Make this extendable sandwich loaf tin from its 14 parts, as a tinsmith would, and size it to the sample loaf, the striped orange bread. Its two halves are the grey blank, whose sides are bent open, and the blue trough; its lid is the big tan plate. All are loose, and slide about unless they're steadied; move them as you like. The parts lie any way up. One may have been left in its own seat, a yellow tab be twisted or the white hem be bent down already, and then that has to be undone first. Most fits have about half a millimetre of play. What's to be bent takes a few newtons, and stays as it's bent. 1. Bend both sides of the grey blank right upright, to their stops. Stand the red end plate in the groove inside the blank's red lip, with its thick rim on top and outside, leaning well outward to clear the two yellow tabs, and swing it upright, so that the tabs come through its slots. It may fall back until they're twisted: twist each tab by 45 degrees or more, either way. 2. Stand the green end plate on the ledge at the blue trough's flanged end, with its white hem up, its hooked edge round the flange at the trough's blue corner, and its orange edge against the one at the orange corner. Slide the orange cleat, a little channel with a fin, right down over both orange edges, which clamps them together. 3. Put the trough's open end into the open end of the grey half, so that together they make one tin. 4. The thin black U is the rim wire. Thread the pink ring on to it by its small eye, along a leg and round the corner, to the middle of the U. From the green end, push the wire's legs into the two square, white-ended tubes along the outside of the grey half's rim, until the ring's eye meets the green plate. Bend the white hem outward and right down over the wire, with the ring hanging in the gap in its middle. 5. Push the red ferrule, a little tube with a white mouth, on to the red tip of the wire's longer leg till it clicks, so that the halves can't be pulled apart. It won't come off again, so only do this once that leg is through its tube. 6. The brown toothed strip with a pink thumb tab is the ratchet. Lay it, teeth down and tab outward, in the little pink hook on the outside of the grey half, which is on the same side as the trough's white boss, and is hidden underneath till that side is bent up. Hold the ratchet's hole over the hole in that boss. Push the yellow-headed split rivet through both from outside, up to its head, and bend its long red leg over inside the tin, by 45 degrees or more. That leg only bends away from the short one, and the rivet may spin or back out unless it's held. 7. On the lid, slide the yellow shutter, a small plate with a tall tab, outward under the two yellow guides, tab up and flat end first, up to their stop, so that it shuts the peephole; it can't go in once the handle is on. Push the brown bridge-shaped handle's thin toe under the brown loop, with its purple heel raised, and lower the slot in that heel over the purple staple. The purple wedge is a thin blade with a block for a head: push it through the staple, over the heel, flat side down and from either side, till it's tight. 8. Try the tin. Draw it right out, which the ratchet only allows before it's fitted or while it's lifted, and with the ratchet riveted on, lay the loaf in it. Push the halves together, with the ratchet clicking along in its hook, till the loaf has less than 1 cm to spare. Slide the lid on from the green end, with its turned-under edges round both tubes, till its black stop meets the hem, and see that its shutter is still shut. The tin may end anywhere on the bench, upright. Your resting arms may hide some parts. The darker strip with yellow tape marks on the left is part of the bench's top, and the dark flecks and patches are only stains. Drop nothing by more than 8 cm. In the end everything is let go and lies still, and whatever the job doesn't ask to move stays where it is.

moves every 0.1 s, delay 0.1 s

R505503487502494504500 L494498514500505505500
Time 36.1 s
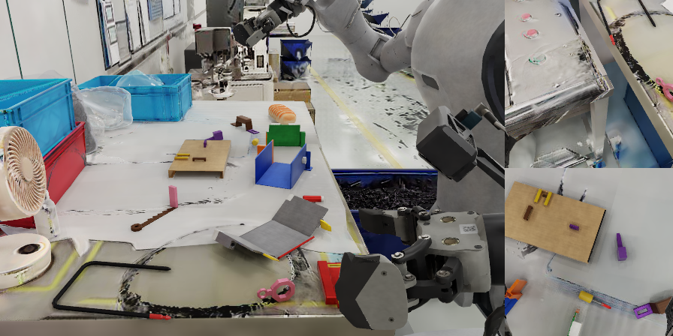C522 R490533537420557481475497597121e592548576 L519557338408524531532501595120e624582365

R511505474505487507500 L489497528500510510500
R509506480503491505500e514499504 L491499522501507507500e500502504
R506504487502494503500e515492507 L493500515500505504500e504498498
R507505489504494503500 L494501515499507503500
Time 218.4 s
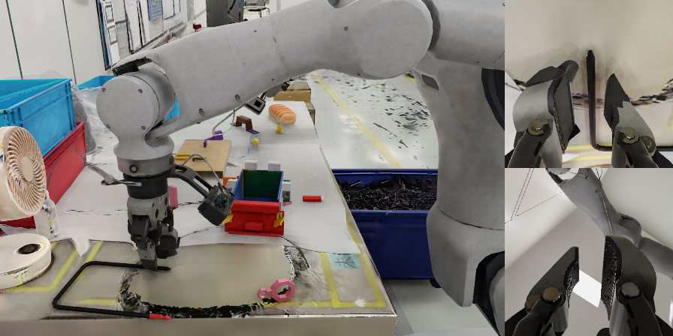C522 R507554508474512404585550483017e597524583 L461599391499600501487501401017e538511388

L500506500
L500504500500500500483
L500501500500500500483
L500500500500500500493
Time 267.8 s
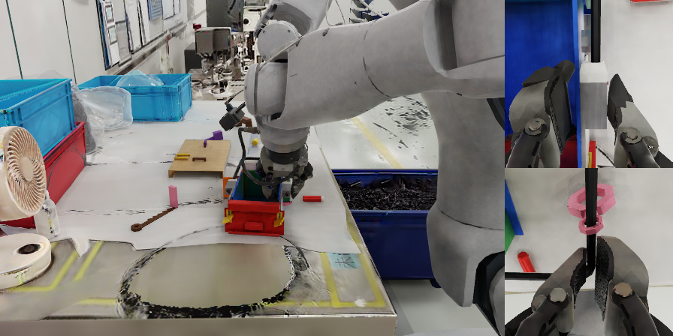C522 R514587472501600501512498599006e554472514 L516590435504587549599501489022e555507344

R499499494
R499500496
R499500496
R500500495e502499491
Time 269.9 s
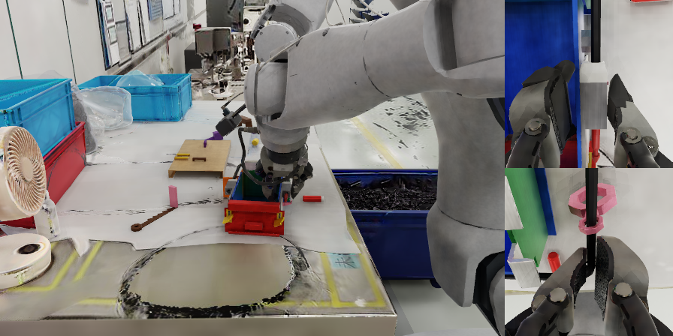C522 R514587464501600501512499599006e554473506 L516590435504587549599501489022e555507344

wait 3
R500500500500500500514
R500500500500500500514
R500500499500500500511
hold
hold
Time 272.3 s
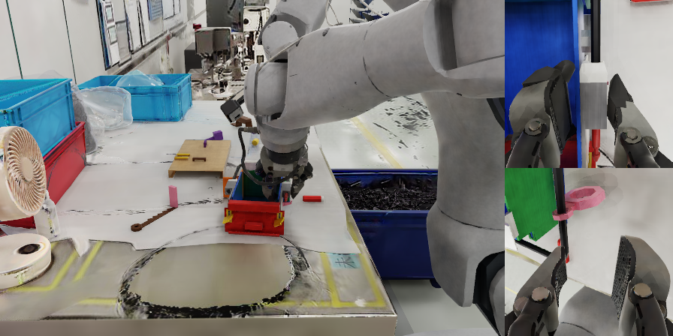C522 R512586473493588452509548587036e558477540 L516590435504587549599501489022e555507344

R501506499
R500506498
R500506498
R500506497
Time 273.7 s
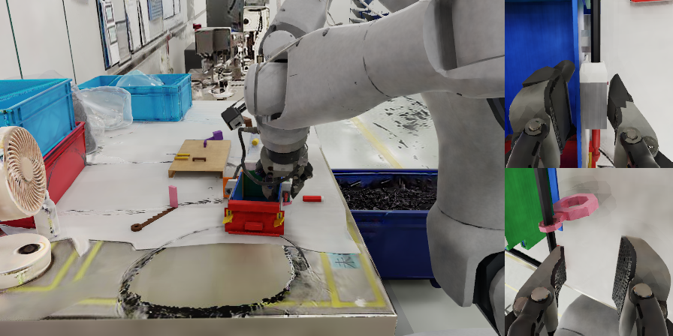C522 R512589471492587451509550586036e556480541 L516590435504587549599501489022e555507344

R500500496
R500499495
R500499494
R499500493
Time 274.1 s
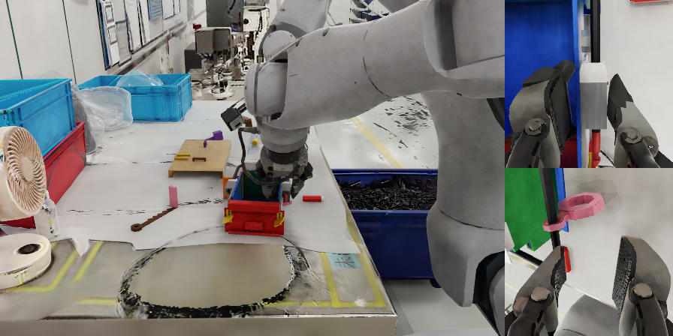C522 R512589469492587451509550586036e555480540 L516590435504587549599501489022e555507344

R499500495
R500500496
R500500494
R500500493
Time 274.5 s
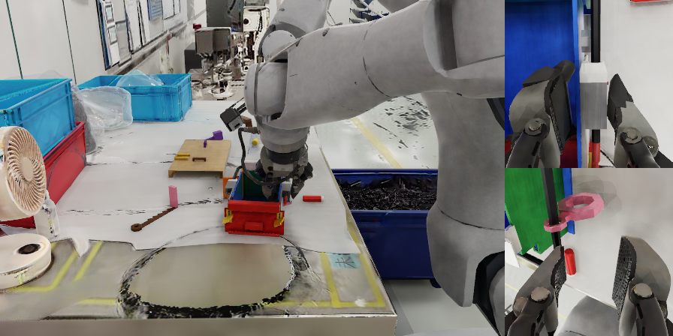C522 R512589467492587451509550586036e554480539 L516590435504587549599501489022e555507344

R500500495
R500500495
R499500494
R499500493
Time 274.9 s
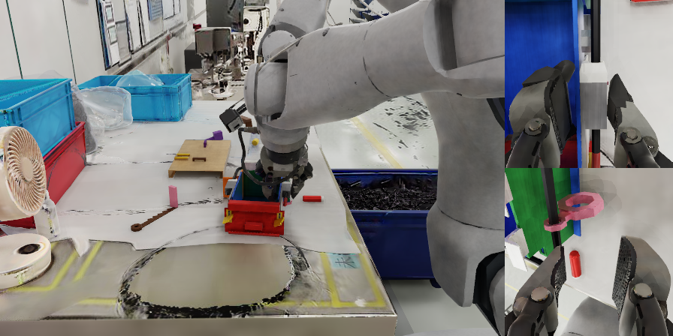C522 R512588465492587451509550586036e554480538 L516590435504587549599501489022e555507344

R500501495
R500501496
R500500495
R500500493
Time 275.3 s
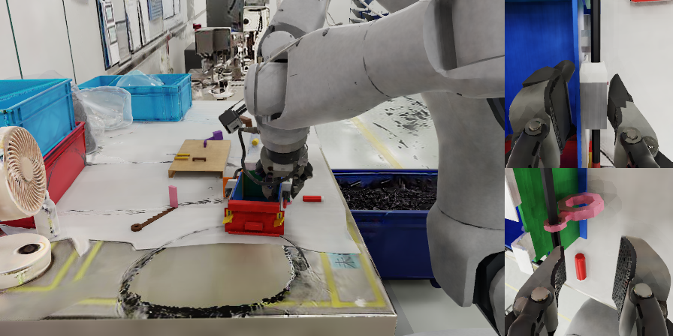C522 R512588463492587451509550586036e553480536 L516590435504587549599501489022e555507344

R500500495
R500500495
R499500494
R500500493
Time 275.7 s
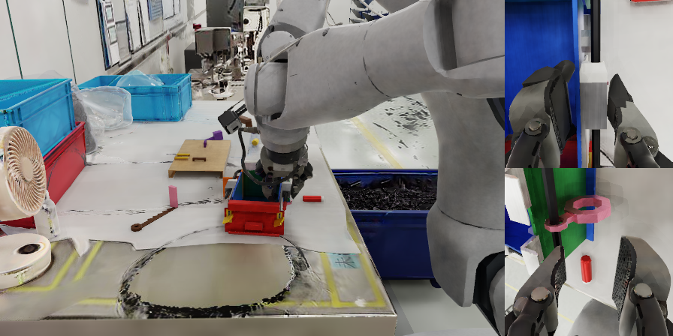C522 R511588461492587451509550586036e552480535 L516590435504587549599501489022e555507344

R500501496
R500500497
R500499497
R500499497
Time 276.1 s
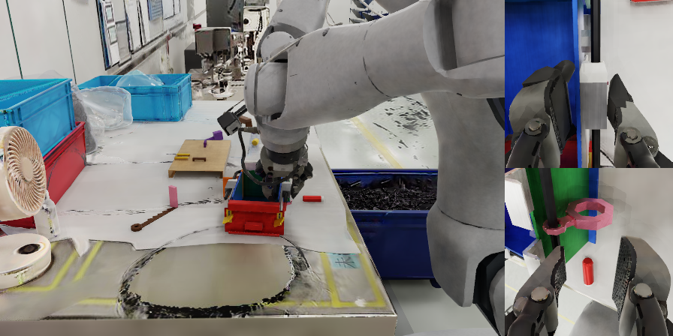C522 R511589461492587452509549587036e552480535 L516590435504587549599501489022e555507344

R500499497
R500499497
R500499497
R500499497
R500499497
R501493503497500500500
R502488508494500500500
R500480506488500500500
R499477502485500501500
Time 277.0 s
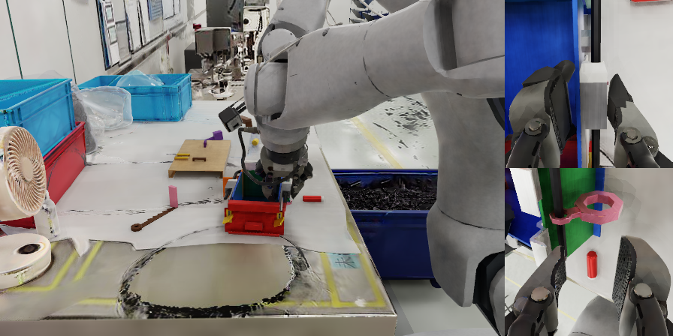C522 R512584461492582443508557582036e554481539 L516590435504587549599501489022e555507344

R498485494490501501500
R499494490496501500500
R500498487
R499500489499500500500
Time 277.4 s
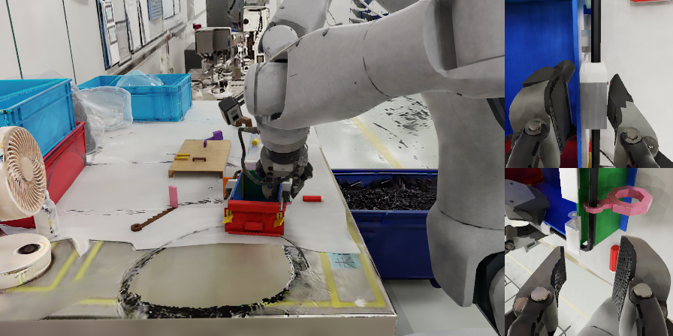C522 R511580458491576436508565576036e556482543 L516590435504587549599501489022e555507344

R500500493
R500502496
R500504496
R500506496
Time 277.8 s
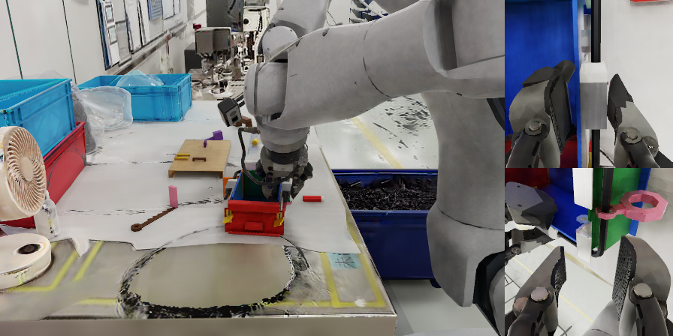C522 R511581456491576436508565576036e554483542 L516590435504587549599501489022e555507344

R500506496
R500506496
R500503497
Re498504502
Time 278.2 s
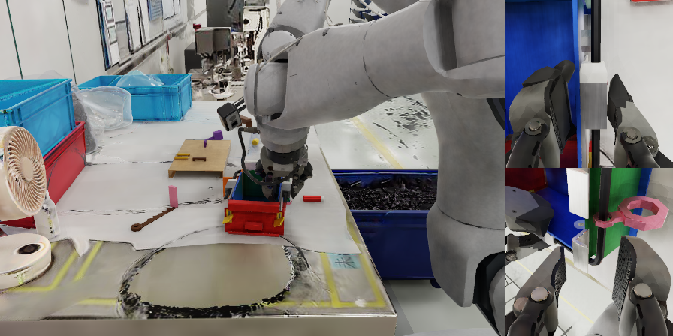C522 R511583455491576436508565576036e553484541 L516590435504587549599501489022e555507344

Re499503503
hold
hold
hold
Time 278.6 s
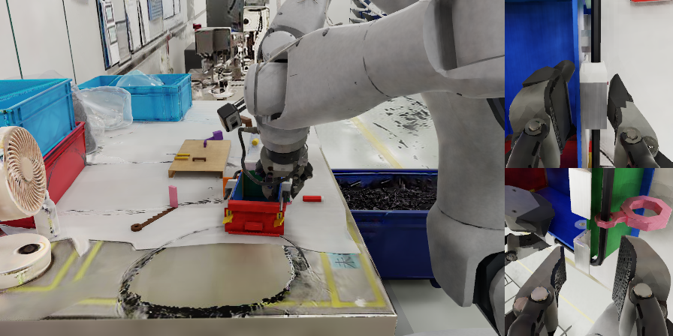C522 R511583455491576436507565576036e553484542 L516590435504587549599501489022e555507344

R500503502
R500505504
R500505506
R500504508
R501503508
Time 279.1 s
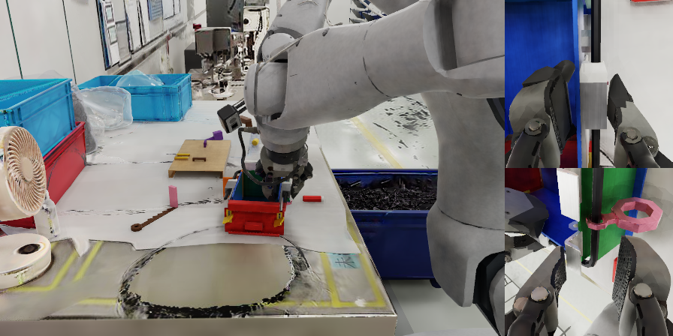C522 R511584456490576435507565575036e553485543 L516590435504587549599501489022e555507344

R501503509
R501505510
R501506510
R501507510
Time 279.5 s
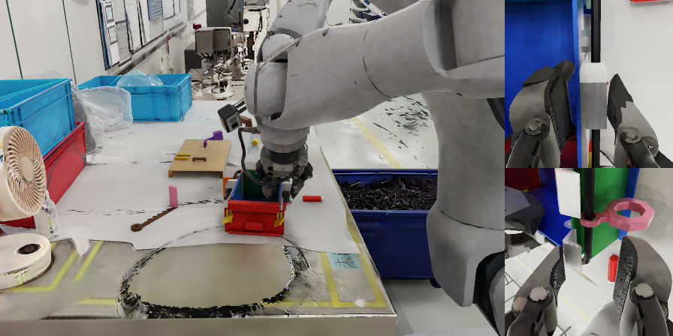C522 R511584458490575435507566575038e553485544 L516590435504587549599501489022e555507344

R501509510
R502510509
R502511507
R502510506
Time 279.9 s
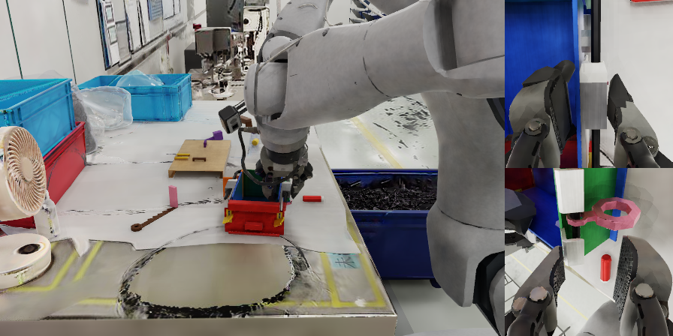C522 R511586460490575434506566575038e553486545 L516590435504587549599501489022e555507344

R502511505
R502511504
R502510504
R502510506
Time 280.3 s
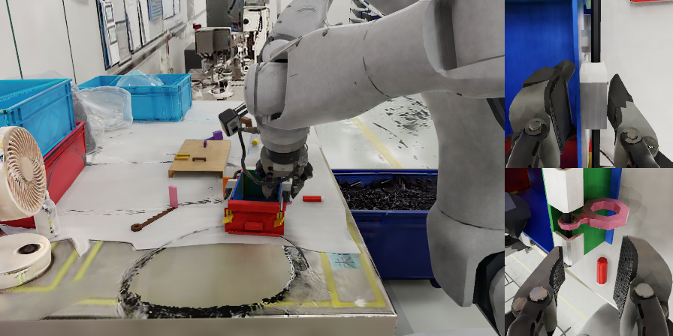C522 R511587460490575434507566574038e553487545 L516590435504587549599501489022e555507344

R502512507
R503512507
R503511507
R503511507
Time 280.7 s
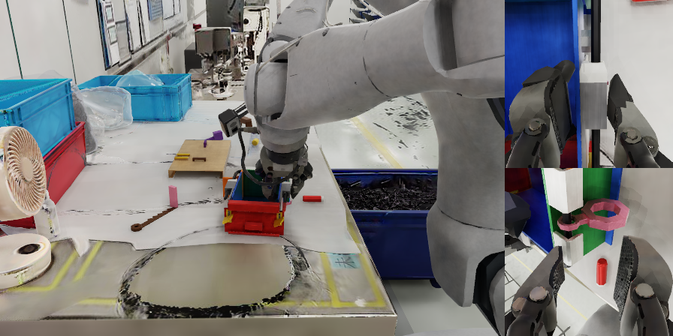C522 R511587460490574433506567574039e553487545 L516590435504587549599501489022e555507344

R503511507
R503511507
R503511507
R503511507
R503511507
R503511507
R502500505
R502490503
R502481500
R500474496
R499482496
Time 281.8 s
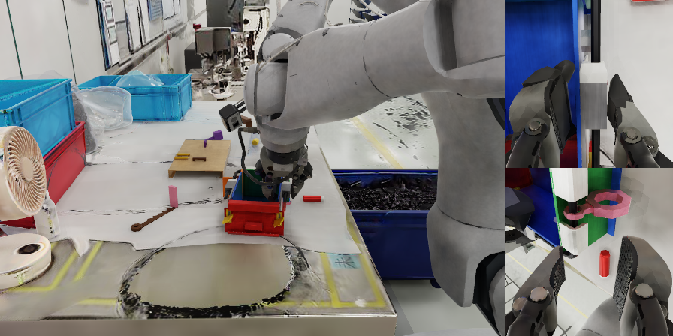C522 R511582460491576436508565576038e555484545 L516590435504587549599501489022e555507344

R499493499
hold
hold
L496498502500494500490
L492496503499488500490
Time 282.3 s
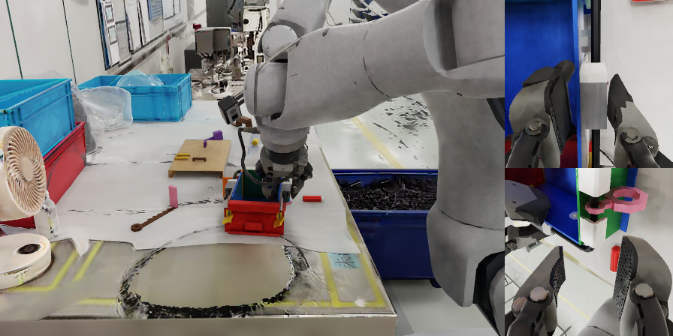C522 R511580460490576436507565576038e556483545 L515590435503587549600501493022e555507344

L493496501499492500490
L492497501500493501490
L491497503500491501490
L492497503500492500490
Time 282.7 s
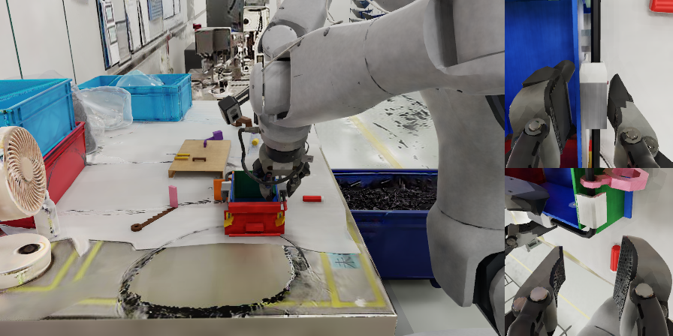C522 R511580460491576435507565576038e556483545 L513590436496588548600501506022e555506344

L493498503500493500490
L493500503500493501490
L493501502500493501490
L495501502500495500490
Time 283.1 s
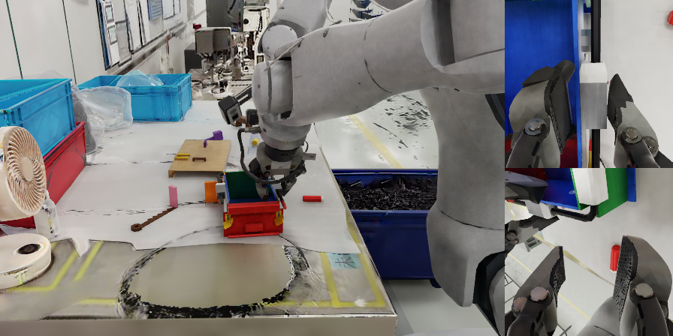C522 R511580460491576436508565576038e556483545 L510590437491588547599501516022e555506345

L497501501e500506499
Le501505498
hold
hold
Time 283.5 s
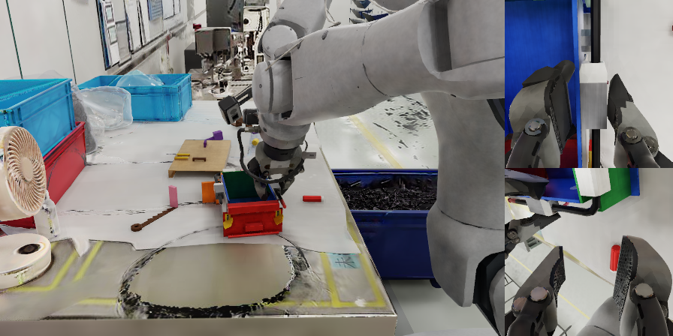C522 R511580460491576436508565576038e556483545 L510590438491588547598501518022e554507345

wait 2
L499500499500499500514
L499500499500499500513
L499500499500499500511
hold
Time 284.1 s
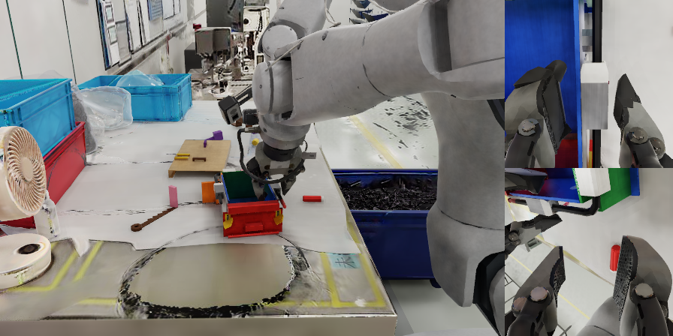C522 R511580460491576436508565576038e556483545 L510590438490588547598501518033e554507345

hold
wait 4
L500496498
L501492496
L502480490
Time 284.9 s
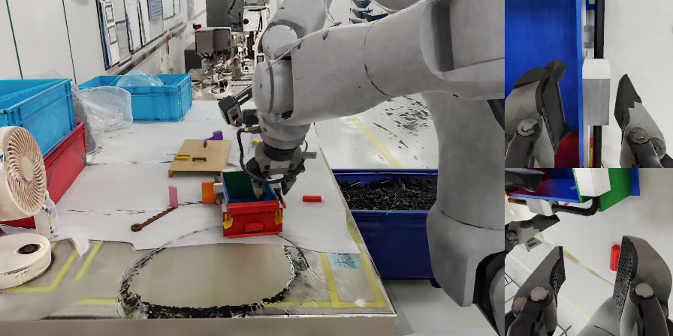C522 R511580460491576436508565576038e556483545 L510589436490588547598501519033e556506343

L504470485
L500478490
L499491497
hold
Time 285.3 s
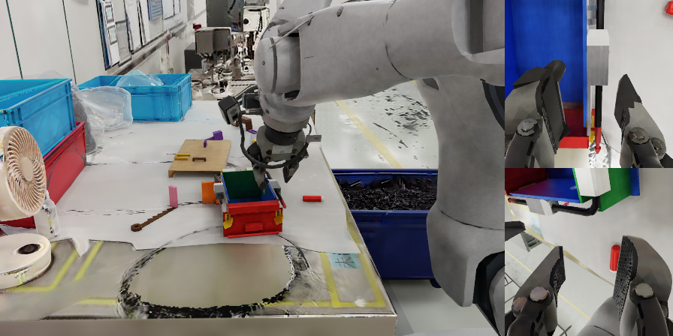C522 R511580460491576436508565576038e557483546 L510581432490588547598501519033e559504341

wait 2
R498492512 L504495505499505498500
R496484525 L506490508498508496500
R492481528 L504487510498508496500
R492480528 L504490509498508496500
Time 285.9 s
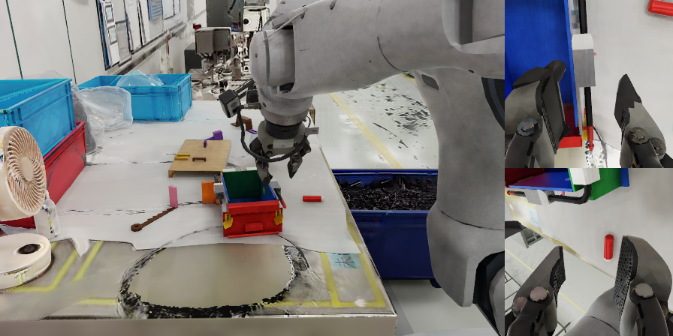C522 R511576467492576436507565576038e561481550 L513578434499589545599496510033e556502344

R492479530 L505492510497509496500
R491480529 L504494509497509496500
R491480528 L504496510496509497500
R491479530e518503518 L504498510496508497500
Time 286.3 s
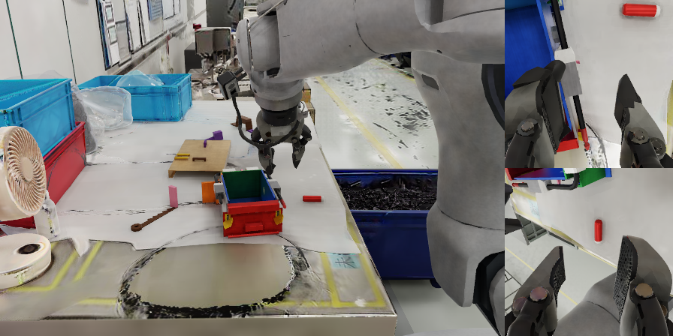C522 R509568479492576436507565576038e569480556 L515576437510591540600490498033e552500350

R491480528e517504517 L505499510496508496500
R491480528 L502500505500520505500
R492479530 L500500502504532513500e496522497
R491480529 L500500502506532513500e499516495
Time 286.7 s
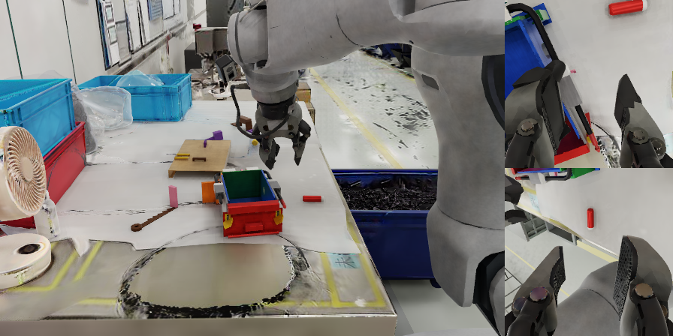C522 R508561491492576436507565576038e575480561 L516576439514593535595497468033e550498355

R493488516 L500500504506527510500
R497496505 L500500499504525510500
L499500493502529513500e507449524
L500500490502533514500e505474511
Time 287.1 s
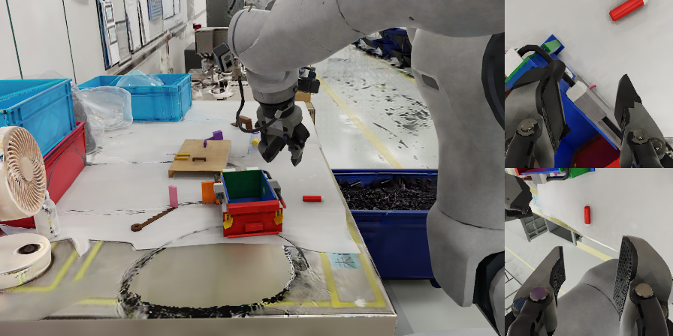C522 R506558495491576436508565576038e577480563 L516576442514591540580513442033e550493357

L502500492504545518500e502494501
L503501495507554521500
L509503502502547513494
L515505506495539504494e490484537
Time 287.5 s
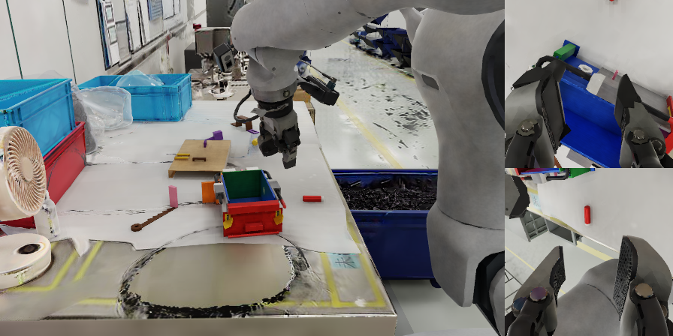C522 R506558495491576436508565576038e578480563 L515576441515591539538531413032e550488363

L515507511489527498494e488480552
L509507512487516499500
L507510513488513500500
L508512513490512500500
